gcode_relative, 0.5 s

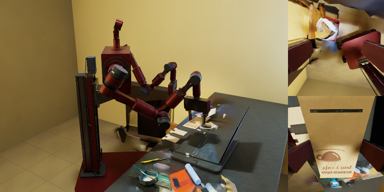R 532 -313 181, 9 -2 -100, 71 -70 8, 87. L 470 260 111, 0 1 -100, -37 -93 -1, 92. Base. Camera 117 -1728 867, 5 94 -34, 100 -6 0

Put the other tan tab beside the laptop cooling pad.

T1 G91 G1 X0.0 Y0.0 Z0.0 A0.0 B0.0 C0.0 S46.4
M100 (base) 5.3 16.5 2.9
